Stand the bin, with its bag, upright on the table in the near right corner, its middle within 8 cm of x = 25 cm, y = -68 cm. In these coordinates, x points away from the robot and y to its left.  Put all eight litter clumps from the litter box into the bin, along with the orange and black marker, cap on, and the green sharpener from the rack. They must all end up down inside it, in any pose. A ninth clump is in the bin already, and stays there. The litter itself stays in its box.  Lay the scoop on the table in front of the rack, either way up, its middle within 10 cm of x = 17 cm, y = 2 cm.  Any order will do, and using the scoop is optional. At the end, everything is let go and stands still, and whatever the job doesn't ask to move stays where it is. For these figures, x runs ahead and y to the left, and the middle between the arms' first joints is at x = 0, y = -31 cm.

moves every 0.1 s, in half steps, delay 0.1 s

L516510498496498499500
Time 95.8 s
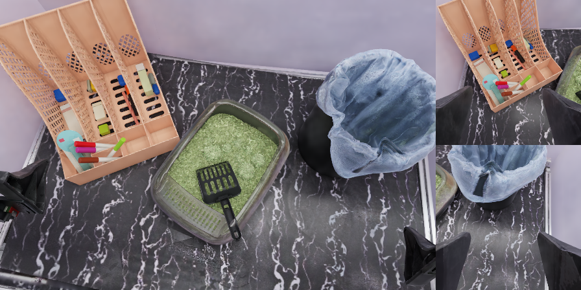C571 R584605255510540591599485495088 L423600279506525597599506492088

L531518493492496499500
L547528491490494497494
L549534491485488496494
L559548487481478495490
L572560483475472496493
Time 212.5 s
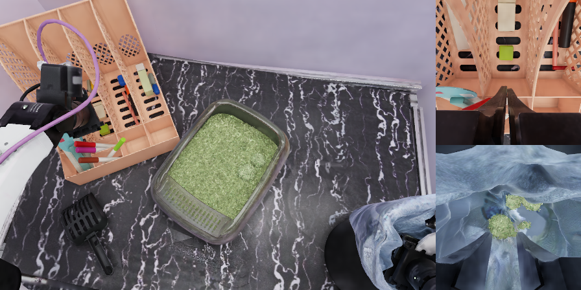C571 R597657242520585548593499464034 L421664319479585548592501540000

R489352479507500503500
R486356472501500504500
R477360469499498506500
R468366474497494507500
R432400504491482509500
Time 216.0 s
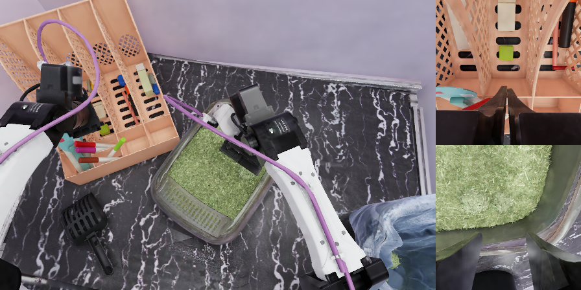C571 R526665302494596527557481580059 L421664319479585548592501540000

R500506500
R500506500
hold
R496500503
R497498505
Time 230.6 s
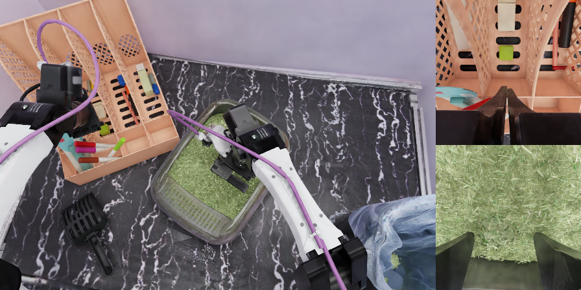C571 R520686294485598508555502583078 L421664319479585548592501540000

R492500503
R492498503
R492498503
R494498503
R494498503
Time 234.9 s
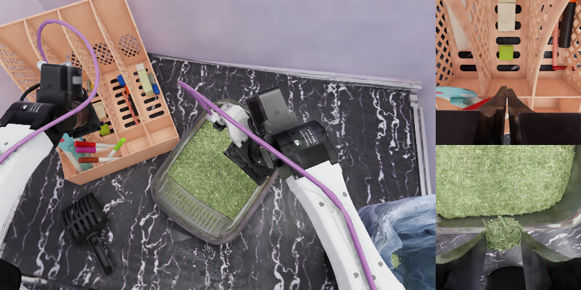C571 R526647288474593527569498573044 L421664319479585548592501540000

R588360435534572525490
R594372440535576521490
R603376441535578519490
R608376440535580517490
R618390432532578514490
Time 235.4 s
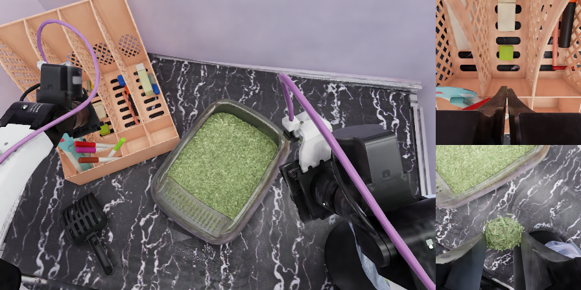C571 R544623271481584550592498538044 L421664319479585548592501540000

R628408423526578510490
R641438413515574508490
R649456410511570505490
R652480407505564503490
R650494407502558502490
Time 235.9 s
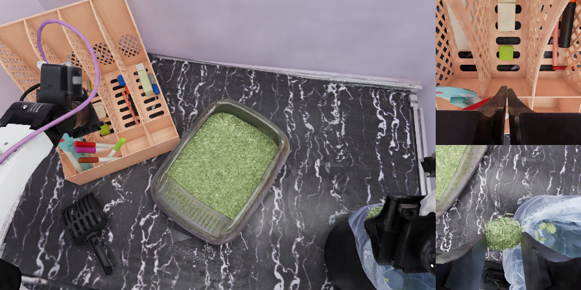C571 R572610254504578563600500493044 L421664319479585548592501540000

R637532415498550502490
R621562426494540503490
R578610454490522503490
R549632487494510503490
R522644515500498500490
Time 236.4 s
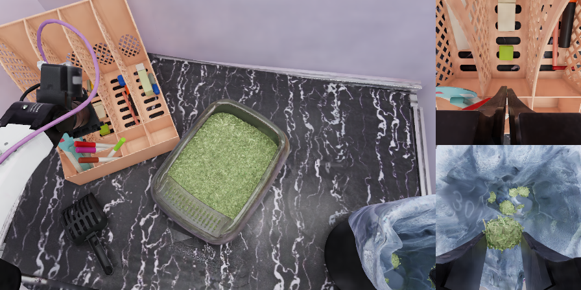C571 R594627236519587546592500461044 L421664319479585548592501540000

R514642530504496499490
R513630534508496497490
R513622532510496497490
R514610528507498495490
R516602524505500493490
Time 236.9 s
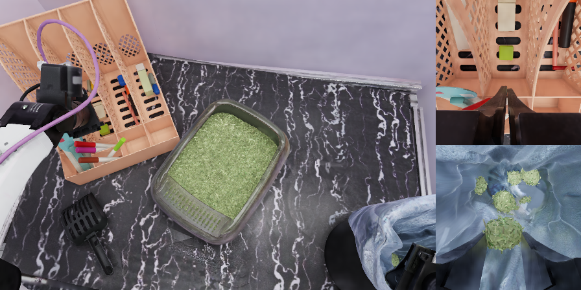C571 R593658232513593534593501463044 L421664319479585548592501540000

R518590524503500492490
R517588520499500490490
R519574517499502490490
R519560517501502490490
R519534521506502489514
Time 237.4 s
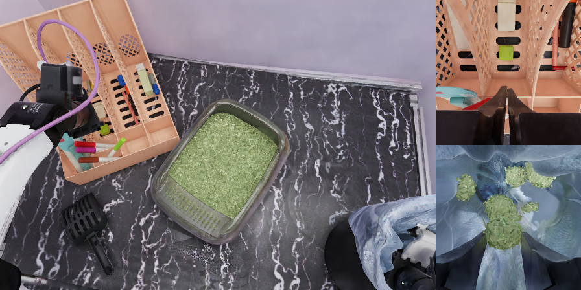C571 R593675231512596526593498463044 L421664319479585548592501540000

R517516522510502488514
R513504522511502490514
R511502519511500490500
R508502515509500493500
R508502515507500493500
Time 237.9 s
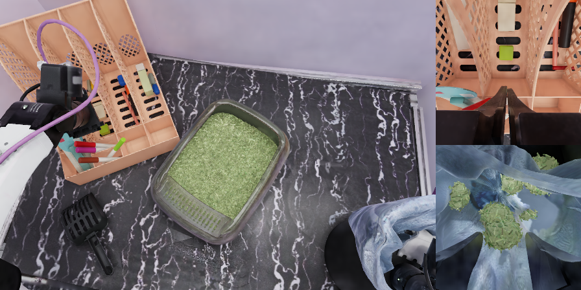C571 R594677232514595527593497463057 L421664319479585548592501540000

R508500513507502495500
R506498511505502495500
R503498508
R503498504
R503498504
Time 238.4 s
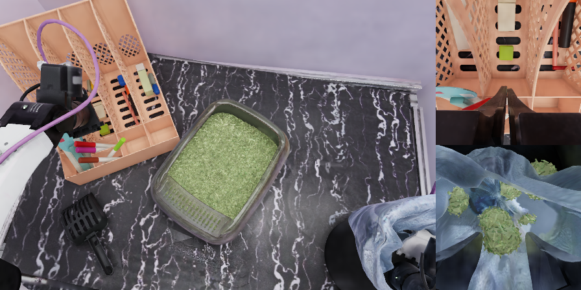C571 R595678233516594529593495463057 L421664319479585548592501540000

hold
hold
hold
R501470506508500501500 L492508517503500504500
R500444512514498500500 L485514533505498505500
R497396521522496501500 L477522552507498507500
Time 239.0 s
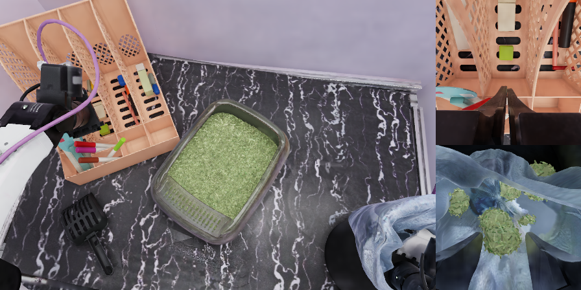C571 R595676234518593532592495462057 L421664320479585548592500540000

R494360527527494502500 L469526565510496511500
R496334525524494501500 L465524568510496511500
R492328513520494501500 L467516563512496510500
R486330498512494502500 L475516548509498509500
R484334484509494505500 L483522535509500507500
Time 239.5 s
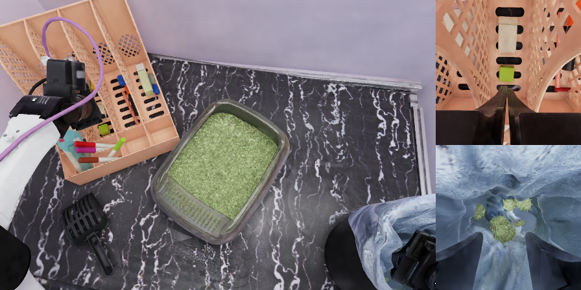C571 R598643242524582552592497462057 L417670328475583550591502542000

R470338476505492505500 L487532522507500507500
R460344473503488506500 L488544516505500505500
R412382478497476507500 L489556508
R370416484495464507500 L491560505
R329468488489454508500 L491556505
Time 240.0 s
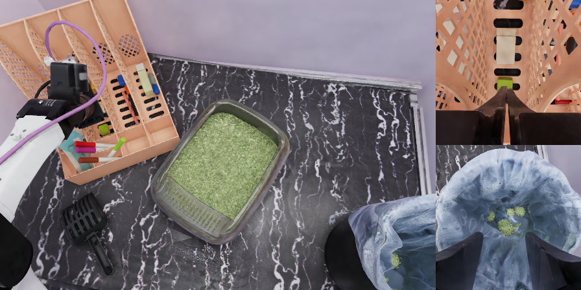C571 R589610243521573566596499471057 L417675331475581553591502541000

R324496487487456506500 L491552505
R333510494491456505500 L490548503
R342508501499454506500 L490546503
R372504510508452511500 L490544503
R392504520516450516500 L490542503
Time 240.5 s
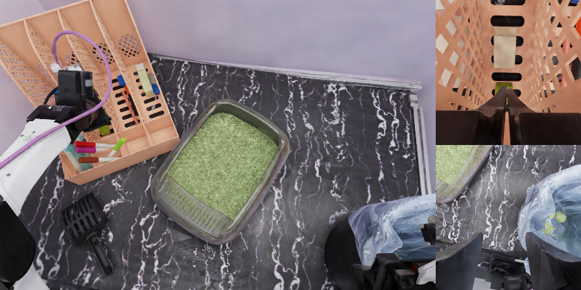C571 R553608242491574567599503511057 L417680331475581553591501541000

R419504526521446521496 L490534501
R429496524528436526500 L490528499
R433484524535428531495 L490524499
R435478524539424533500 L490522499
R430478522541418532500 L490522497497500505500
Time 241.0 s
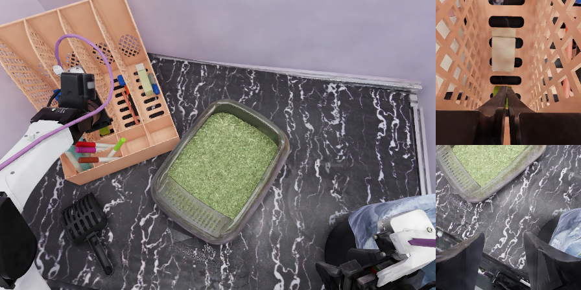C571 R544612245463562569592514537052 L417682332475580554591501541000

R426476519541414532500 L491522495
R426476517543414532495 L491514495
R425478513543412534495 L495508497
R419492510546414536500 L497506496
R415506510544416536500
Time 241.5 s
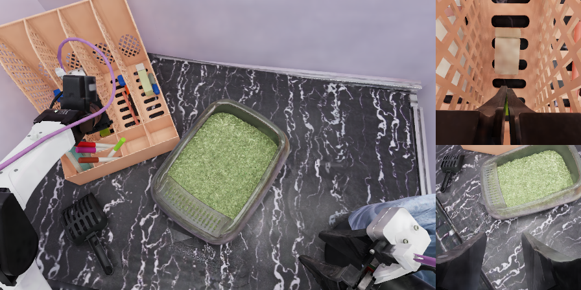C571 R535613250427539556566519573047 L415685331473581552591504541000

R416518508541424534500
R420516508541432532500 L502496500
R434506504538444527500 L502496500
R445498498531454522500 L502496500
R465486497522468515500 L502496500
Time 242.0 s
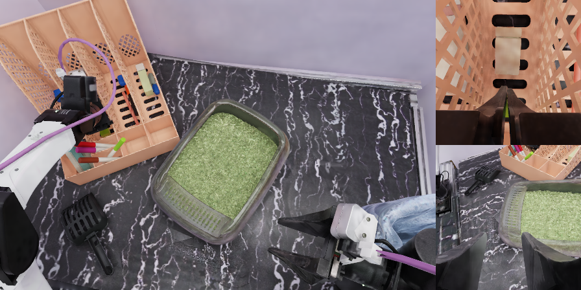C571 R523620253407516533535513593047 L415685331473581552591504541000

R479486493516476510500 L500496500
R486492490507482507500 L500496500
R488500488503486504500
R490508489496488503500 L500496500
R492510489496488501500 L500496500
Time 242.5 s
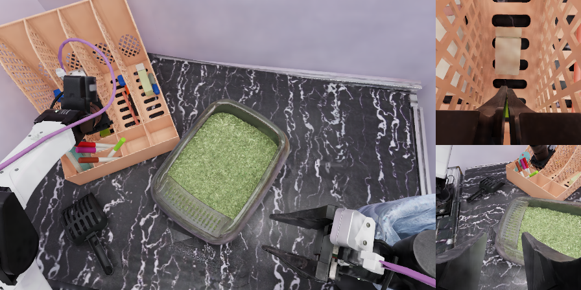C571 R521617253405511529530507595047 L415685331473581552591504541000

R495510491494490501500
R497508494496494501500
R497504496
hold
hold
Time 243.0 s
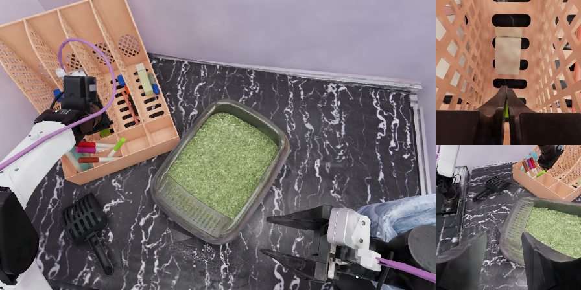C571 R520618252404511525526509596047 L415685331473581552591504541000

L500496502
L500496502
L502496500
L504496497498500498500
L507498495497500496500
L509498491495502495500
L513496492495502491500
L516496488492504489500
L516494488492504489500
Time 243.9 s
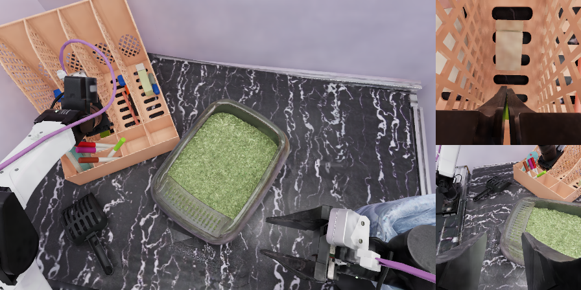C571 R520618252404511525526509596047 L416686329475583549591504540000

L517492489492502489500
L515488494494502489500
L514488496496502488500
L512490498498500488500
L512490500499500490500
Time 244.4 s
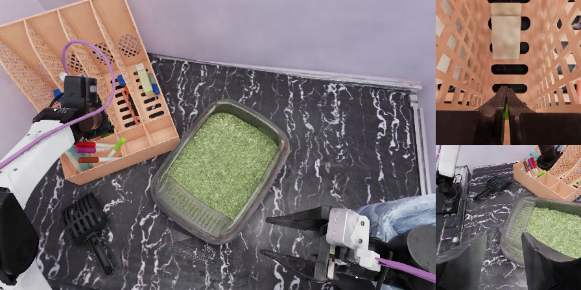C571 R520618252404511525526509596047 L417687326478587545592503539000

L511474505501500492500
L510460511503500492500
L511450505499500492514
L514448498495498491509
L516462482486498488517
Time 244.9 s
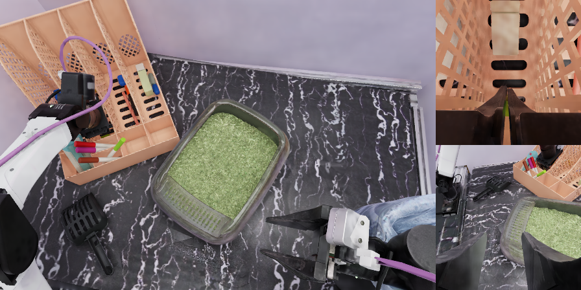C571 R520619252404511525526509596047 L418683326480588543592503538011

L520476469480498487508
L521490463476498487515
L521500461474496488509
L516506471480496489506
L513514480486496490500
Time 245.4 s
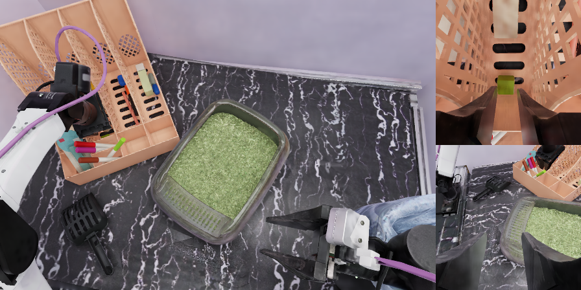C571 R520619252404511525526509596047 L420678322483592534592502539025

L512518486489498492500
L511518492493498493500
L510516497493498495500
L508516499495498495500
L508514499495498495500
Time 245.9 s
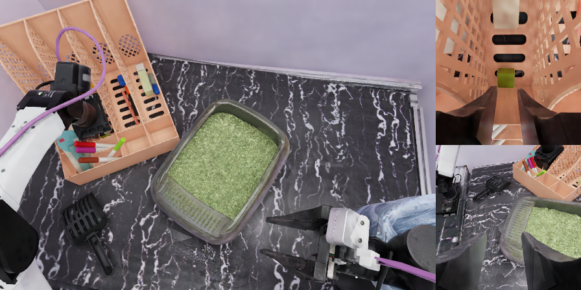C571 R520619252404511525526509596047 L420679320485594530592502539025

L506506501
L503498504
L501494504
L498496502
hold
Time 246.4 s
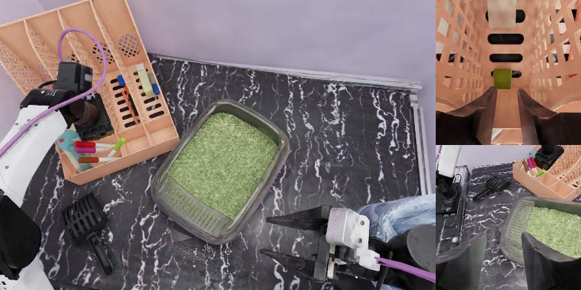C571 R520619252404511525526509596047 L421680320487595529592501539025

hold
L498504498501500504500
L495506497499498506500
L493510495497496510500
L489516494498496514500
L491522493498496512500
L493526495497498510500
L495532495497498508500
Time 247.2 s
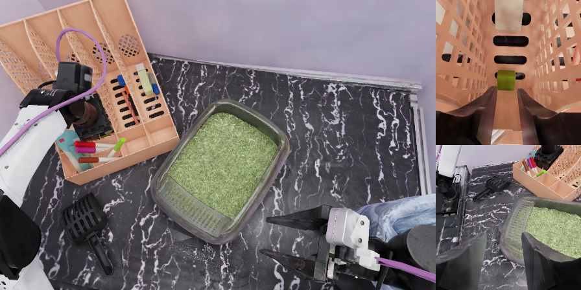C571 R520619252404511525526509596047 L420680320483594529591503542025

L497538496497500507500
L497538496497500507500
L497538496499500506500
L499530496499500506500
L499524496499500506500
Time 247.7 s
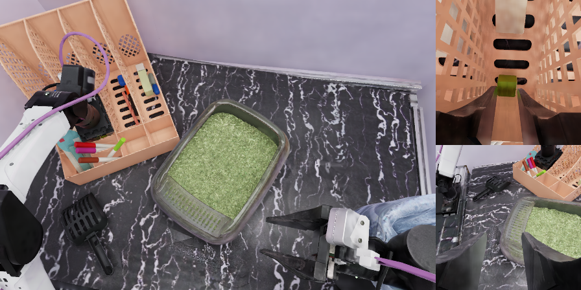C571 R520619252404511525526509596047 L419684320483594528591504542025

L499518496499500506500
L499518494499500506500
L499518494499502506500
L499518494499502506500
L499514494
L501512492
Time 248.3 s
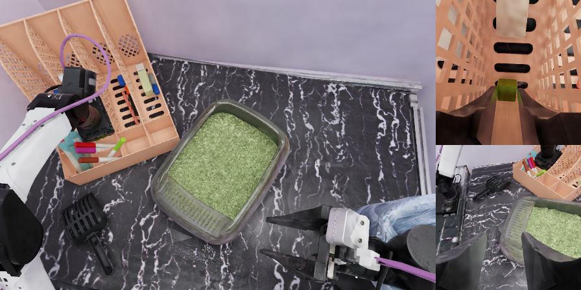C571 R520619252404511525526509596047 L419685321481594529590505542026

L501510492
L501508492
L501508490
L501506490
L501506490
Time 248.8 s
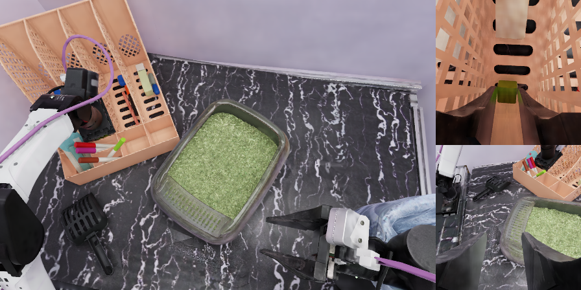C571 R520619252404511525526509596047 L419685321480593530590506542026

L501506490
L501506490
L501506492
L501506492
L501504492
L501504492
L501504492
L501504492
L501506492496500499474
L501504492496500499474
L501504494496500499475
L501504496496500499475
L503504495496500499475
L503504495
L501504496
L501504496
L499502496
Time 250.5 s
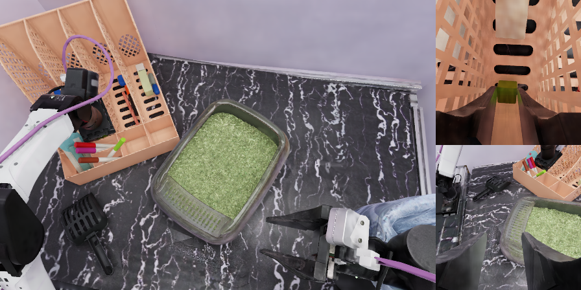C571 R520619252404511525526509596047 L419685321480593530590506542025

L501502496
L499502496
L501502496
L500502498
L502502498
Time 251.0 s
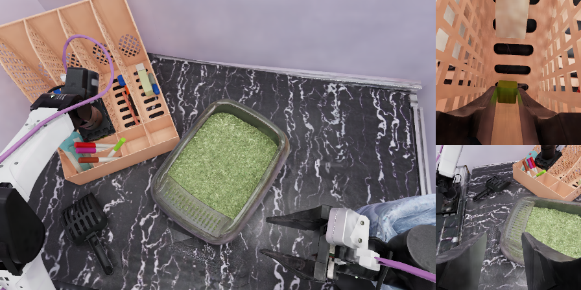C571 R520619252404511525526509596047 L419685321480594529590507542025

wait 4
L500486500502500500490
L500470502504502497490
L501442504508502497490
L503414508512504496490
L504366514524504501490
L505318521537504503490
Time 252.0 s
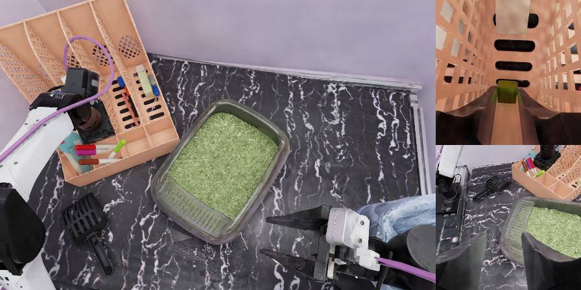C571 R520619252404511525526509596047 L419684318481595524591508541025

L513274520549506501490
L519238517557508500490
L555250490554516482490
L587280461546522467490
L616324437535530448490
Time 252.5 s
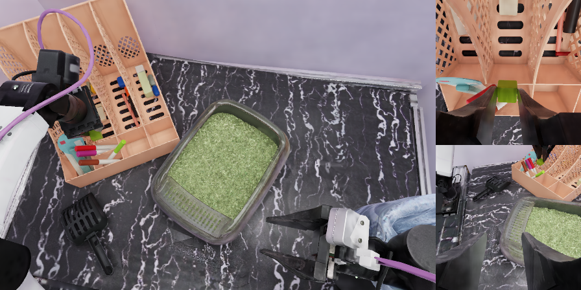C571 R520619252404511525526509596047 L425655313487593536593498537025

L631358424530532439490
L640378417524534432490
L644382417524532428490
L650372422525532424490
L650368422527532421490
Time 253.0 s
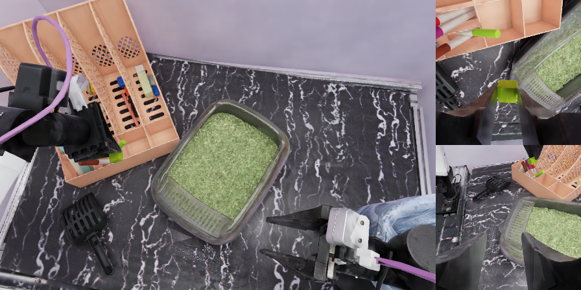C571 R520619252404511525526509596047 L448643293527591531591466522025

L652366419529532419490
L652366417528532417490
L655364423530532415490
L655360427532530413490
L658374435527528409490
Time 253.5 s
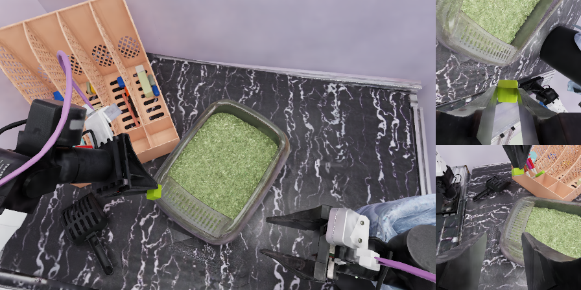C571 R520619252404511525526509596047 L474633271565574518573433511025

L659384439523524408490
L653400456519520408490
L647408471517514409490
L622406490522508418490
L603400499525506424490
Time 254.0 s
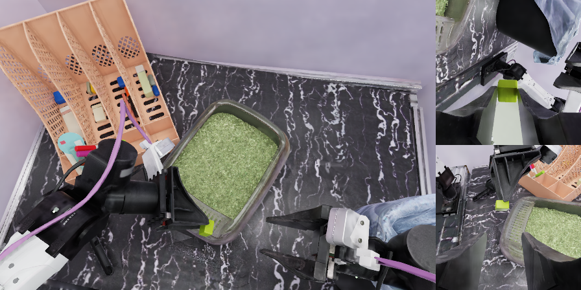C571 R520619252404511525526509596047 L500636257589546504545412516025

L574398509529502437490
L546398513531502449490
L523394517534500459490
L512396514535500465490
L507408509534502471490
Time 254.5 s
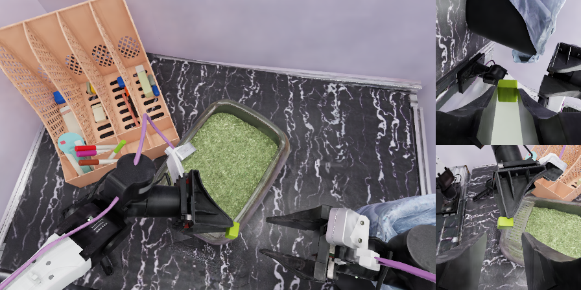C571 R520619252404511525526509596047 L507634258594535504533407517025

L507414507532502473490
L505418507531502475490
L505424507529500478490
L503434508527500480490
L503450510522500485490
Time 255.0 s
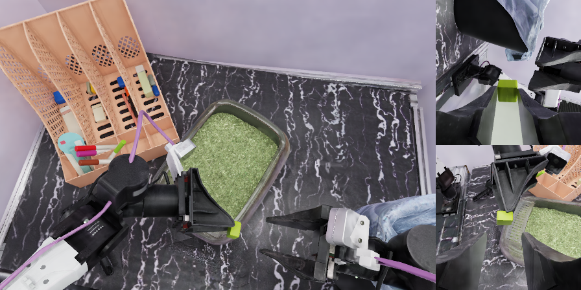C571 R520619252404511525526509596047 L507627257596528505527404510025

L506468511515500490490
L505484509509500495490
L503494508506498497490
L501504506
L501508504
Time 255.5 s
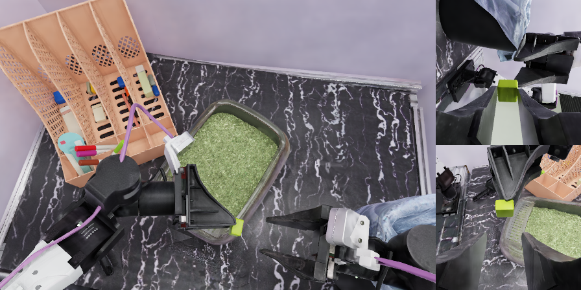C571 R520619252404511525526509596047 L508622258597521507521402503025

L500510502
L500510502
L500510502
L500510502
L500510502
L500510502
L500510502
R482500505 L500510502
R465500509500504500500 L500510502
R456500515 L500510500
R458500520500508500500 L500508500
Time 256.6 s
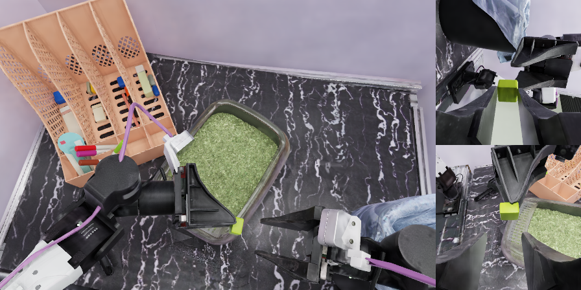C571 R516619251403512523524509597047 L508622259597521508521402503025

R469498525500510502500 L500508500
R473496526500510502500 L500508498
R477492524502508502500 L500508498
R477492522502508502500 L500506498
R484488518502506502500 L500506498
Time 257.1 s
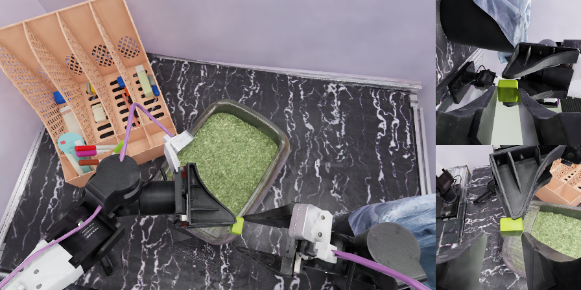C571 R510622253404513524526511596047 L508622259597522508522402503025

R492482517505506503500 L500504498
R498480514505506503500
R500476514507506503500
R500478512505504503500
R499478510505504503500
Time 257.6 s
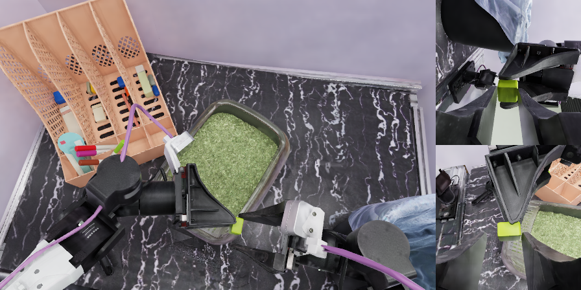C571 R509622254404514526527511596047 L508623259597522508522403504025

R499478510505502503500
R499480508505502503500
R499484506
R501494504
hold
